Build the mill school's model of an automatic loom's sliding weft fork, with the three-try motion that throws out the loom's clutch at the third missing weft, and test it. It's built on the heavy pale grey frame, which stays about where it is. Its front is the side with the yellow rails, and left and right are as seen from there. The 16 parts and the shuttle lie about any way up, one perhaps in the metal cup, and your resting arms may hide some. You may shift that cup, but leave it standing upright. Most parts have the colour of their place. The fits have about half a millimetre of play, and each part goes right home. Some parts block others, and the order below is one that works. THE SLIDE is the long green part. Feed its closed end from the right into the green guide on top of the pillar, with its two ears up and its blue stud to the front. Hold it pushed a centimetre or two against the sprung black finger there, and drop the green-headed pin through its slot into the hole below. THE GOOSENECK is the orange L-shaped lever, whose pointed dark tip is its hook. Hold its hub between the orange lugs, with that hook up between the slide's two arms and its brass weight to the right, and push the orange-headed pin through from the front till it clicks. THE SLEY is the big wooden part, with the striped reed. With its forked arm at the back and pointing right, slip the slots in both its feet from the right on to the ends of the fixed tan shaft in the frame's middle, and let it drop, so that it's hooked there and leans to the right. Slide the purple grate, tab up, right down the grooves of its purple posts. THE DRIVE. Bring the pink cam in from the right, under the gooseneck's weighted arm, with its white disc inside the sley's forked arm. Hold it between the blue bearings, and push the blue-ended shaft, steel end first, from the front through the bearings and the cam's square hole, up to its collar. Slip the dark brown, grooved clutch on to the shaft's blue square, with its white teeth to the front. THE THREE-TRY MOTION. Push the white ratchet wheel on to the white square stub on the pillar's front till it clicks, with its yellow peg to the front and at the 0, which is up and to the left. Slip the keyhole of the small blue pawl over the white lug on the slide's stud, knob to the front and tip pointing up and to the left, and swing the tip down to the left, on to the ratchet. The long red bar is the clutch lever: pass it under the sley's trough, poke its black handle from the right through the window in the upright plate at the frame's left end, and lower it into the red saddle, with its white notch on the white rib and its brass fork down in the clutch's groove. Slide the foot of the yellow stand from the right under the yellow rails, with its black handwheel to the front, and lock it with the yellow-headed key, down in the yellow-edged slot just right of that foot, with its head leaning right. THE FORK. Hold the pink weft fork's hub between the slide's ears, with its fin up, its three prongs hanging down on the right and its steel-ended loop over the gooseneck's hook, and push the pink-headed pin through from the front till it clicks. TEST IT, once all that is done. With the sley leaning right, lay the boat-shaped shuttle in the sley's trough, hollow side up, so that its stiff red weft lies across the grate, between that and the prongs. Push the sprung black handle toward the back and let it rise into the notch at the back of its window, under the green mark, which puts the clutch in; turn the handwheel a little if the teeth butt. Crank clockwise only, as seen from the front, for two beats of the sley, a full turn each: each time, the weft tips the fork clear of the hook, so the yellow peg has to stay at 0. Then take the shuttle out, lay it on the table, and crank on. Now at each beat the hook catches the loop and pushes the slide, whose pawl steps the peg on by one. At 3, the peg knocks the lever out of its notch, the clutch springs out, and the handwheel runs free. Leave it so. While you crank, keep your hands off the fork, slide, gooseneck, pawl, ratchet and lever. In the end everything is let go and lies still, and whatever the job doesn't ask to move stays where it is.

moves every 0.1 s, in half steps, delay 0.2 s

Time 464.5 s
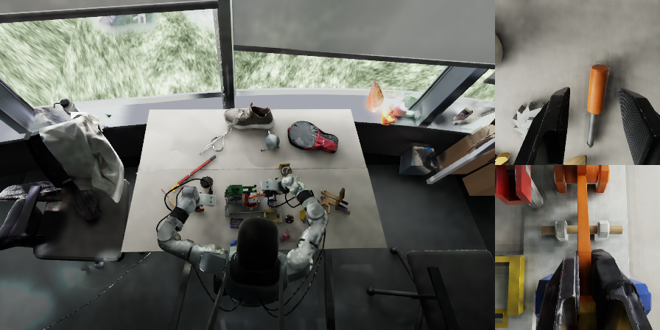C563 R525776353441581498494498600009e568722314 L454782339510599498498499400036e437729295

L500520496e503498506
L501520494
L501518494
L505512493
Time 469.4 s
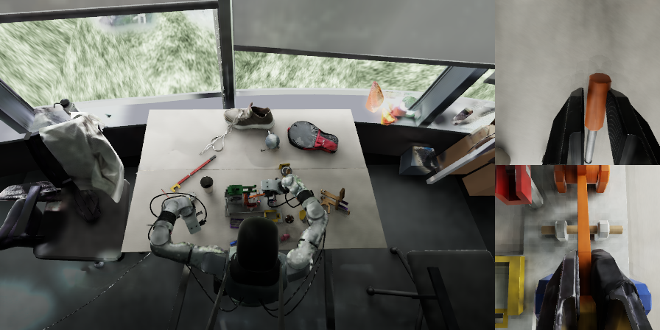C563 R525776353441581498494498600009e568722314 L447782321503599490410498456015e434720289

L497504494
L497504494
L498504496
L496504496
L498502496
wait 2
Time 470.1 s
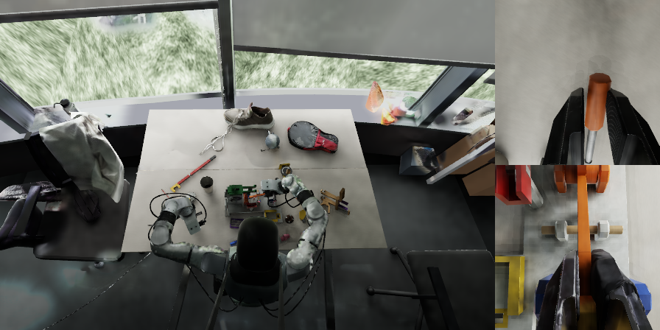C563 R525776353441581498494498600009e568722314 L446783321503599490411498455015e434721290

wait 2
L498506500
L498512500
L498512502502500502490
L500512500
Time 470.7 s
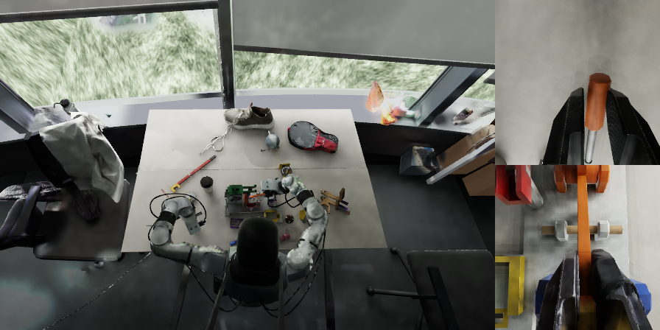C563 R525776353441581498494498600009e568722314 L446783321503599489411498455015e434721289

L500514500
L502510502
L502508502
L502506500
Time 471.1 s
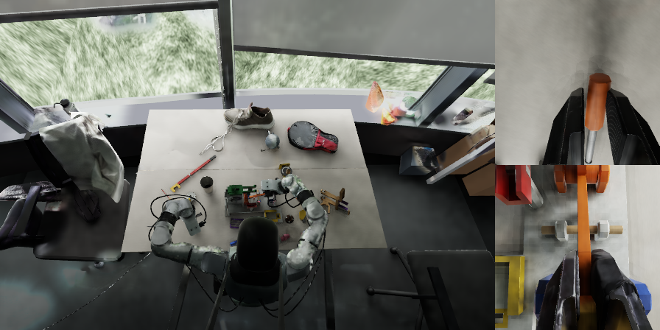C563 R525776353441581498494498600009e568722314 L446786321502600490411497455015e434722289

L502506500
L502506500
L502508502
L500508500
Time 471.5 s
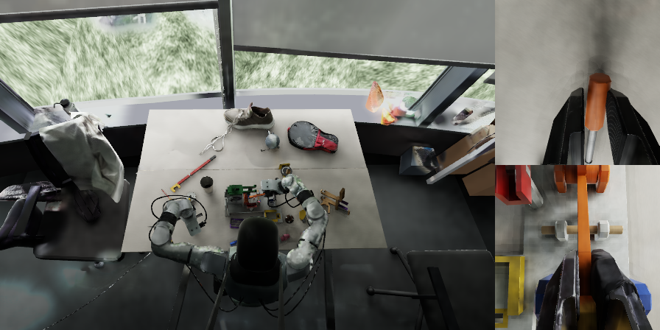C563 R525776353441581498494498600009e568722314 L446786321502600490411497455015e434722290

L500506500
hold
L500500500
hold
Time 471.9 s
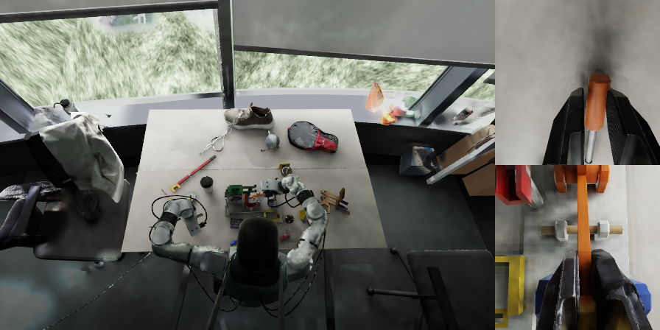C563 R525776353441581498494498600009e568722314 L446787321502600490410497456015e434723290

hold
hold
L500500500500500500523
L500500500500500500523
L500500500500500500517
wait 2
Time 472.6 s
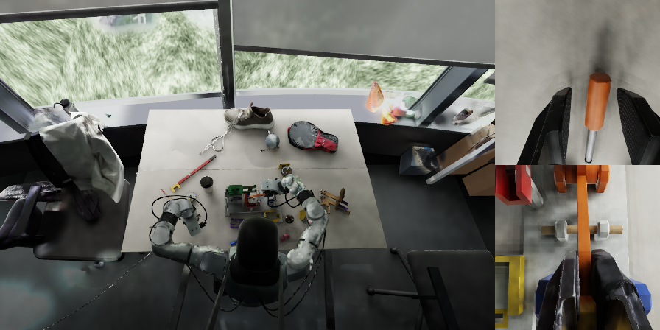C563 R525776353441581498494498600009e568722314 L446787321502600491411497455036e434723290

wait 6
L500488500
L500478502
L500460504
L505446506504500498500
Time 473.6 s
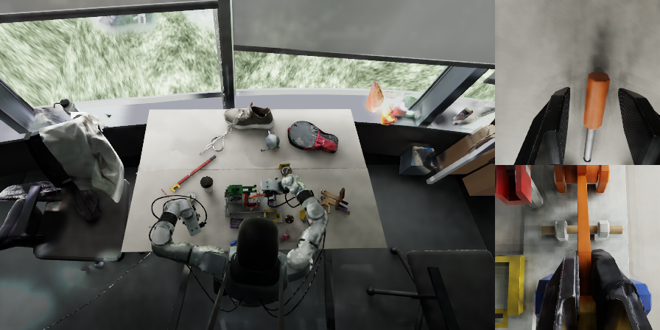C563 R525776353441581498494498600009e568722314 L445786321501600490411496455036e434721289

L510456499516502505500
L515472493529502511500
L519486492537504515500
L522490498539504514500
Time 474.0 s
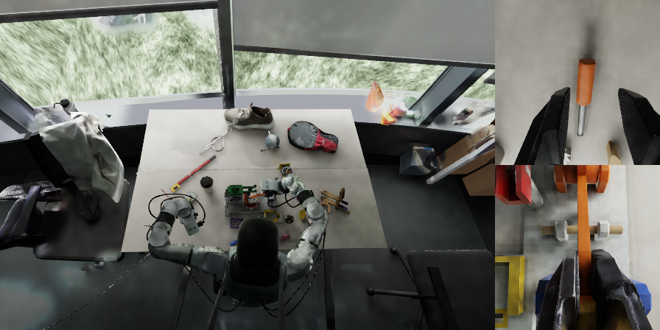C563 R525776353441581498494498600009e568722314 L445779318497600495411495455036e434714286

L520494504529504507500
L516500499525502508500
L509500493525502510500
L505500488523502512500
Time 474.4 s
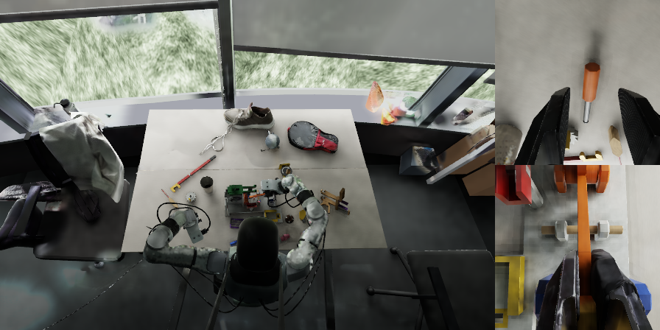C563 R525776353441581498494498600009e568722314 L448778318489598515411497455036e436703282

L507504489527502512500
L505506491532500515500
L505504493523500512500
L504500500512500505500
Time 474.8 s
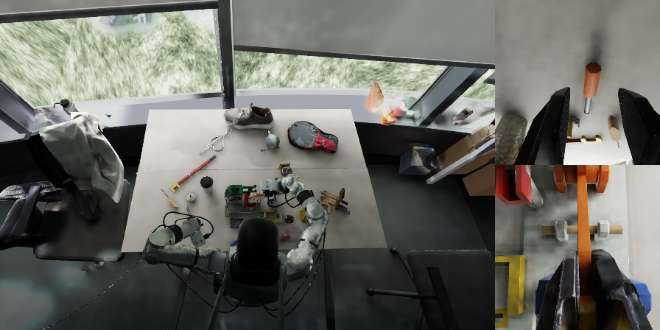C563 R525776353441581498494498600009e568722314 L448779316482594530410497456036e437700282

hold
L499502494
L501502494
L499502494
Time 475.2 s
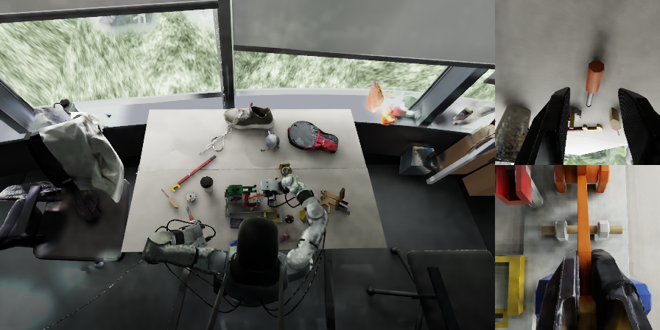C563 R525776353441581498494498600009e568722314 L449779316479591536411497455036e437701282

L500502496
L500502496
hold
hold
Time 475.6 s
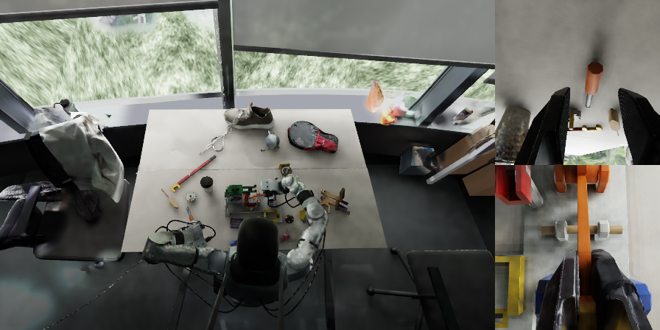C563 R525776353441581498494498600009e568722314 L449779316479591535411497455036e436701282

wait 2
L496514504
L495524509502500502500
L493522511
L493516513
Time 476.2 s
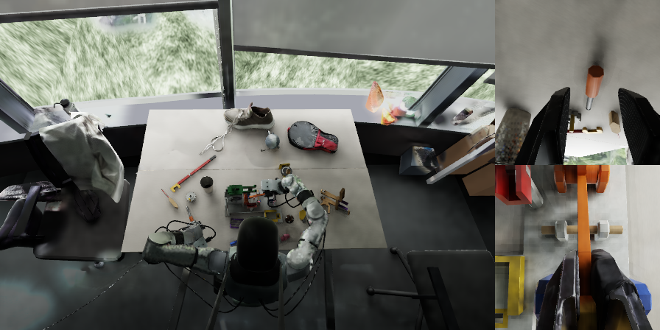C563 R525776353441581498494498600009e568722314 L449781316480592535411498455036e436703282

L493514513
L495516511
L495514511
L495510509
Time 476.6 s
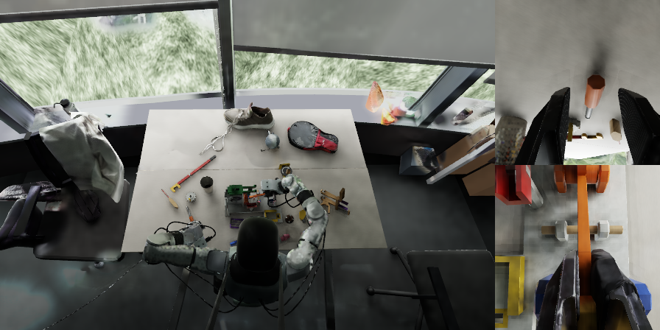C563 R525776353441581498494498600009e568722314 L448785317479591536411497455036e434708282

L497510510
L497510510
L499508510
L499502510
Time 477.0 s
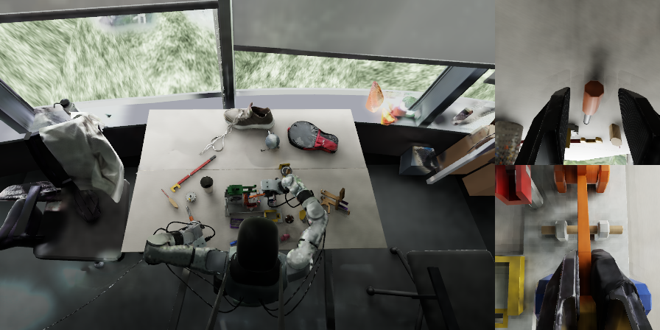C563 R525776353441581498494498600009e568722314 L447787318479591535411497455036e433711282

L501498508
L503498506
L503498506
L503498506
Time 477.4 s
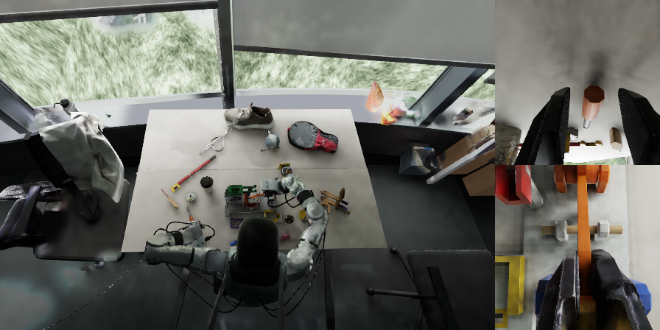C563 R525776353441581498494498600009e568722314 L447788318479591535411496455036e433712282

L503498506
L500498504
hold
hold
hold
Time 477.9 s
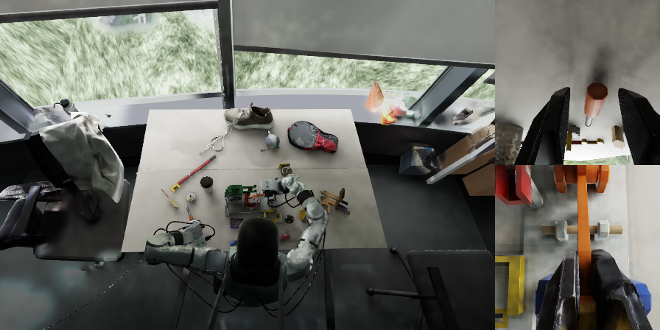C563 R525776353441581498494498600009e568722314 L447787319479591536410497456036e433712282

L500500500500500500464
L500500500500500500464
L500500500500500500479
L500500500500500500486
L500500500500500500486
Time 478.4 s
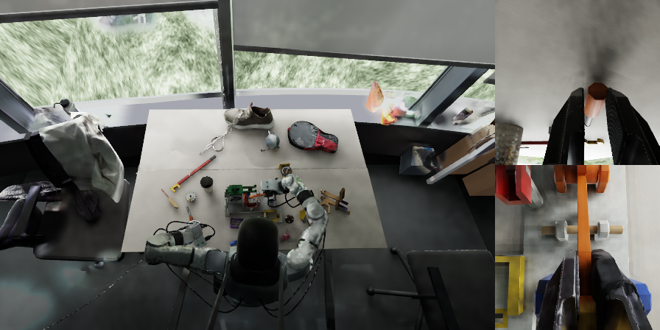C563 R525776353441581498494498600009e568722314 L447787319479591536410497456015e433711282

L500500500500500500486
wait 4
L502488498
L504474498500502500490
L527472486499516492490
L548478474500528482490
L557488467500536474490
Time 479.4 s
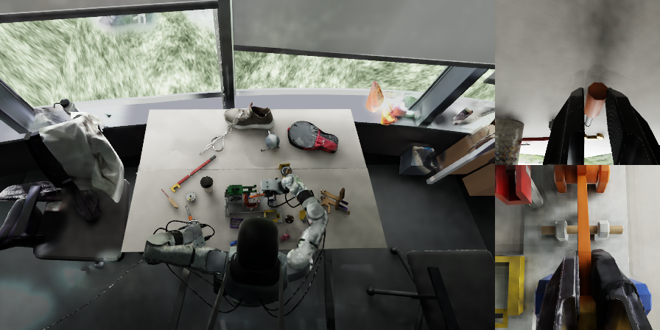C563 R525776353441581498494498600009e568722314 L447784319480590537409497459015e434707282

L555492467501536472490
L549498469499534468490
L545500468497530464490
L549500463491526463490
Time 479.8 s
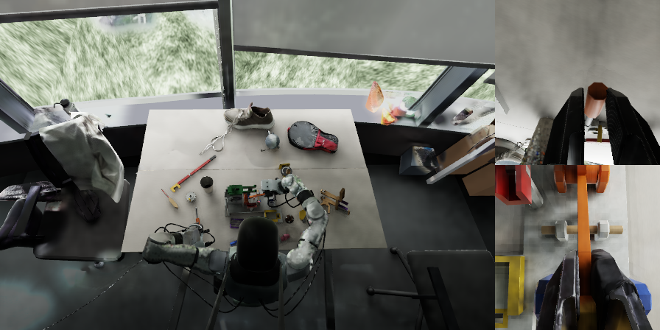C563 R525776353441581498494498600009e568722314 L456781314503592540403512478015e437700282

L550498457485522463490
L560494452478520462490
L564490450475516464490
L573484459475512464490
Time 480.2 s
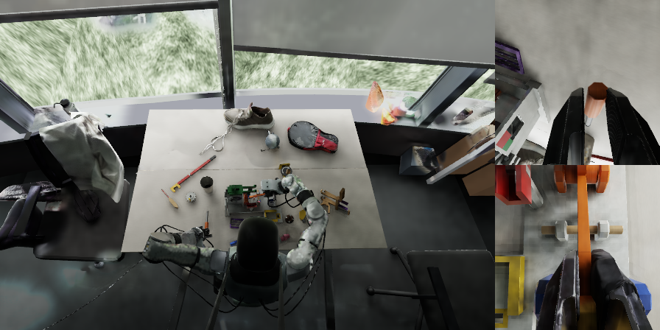C563 R525776353441581498494498600009e568722314 L465780308530590532406534492015e438698282

L579482469477508464490
L564486476481504472490
L562486494489500473490
L567482512493496472490
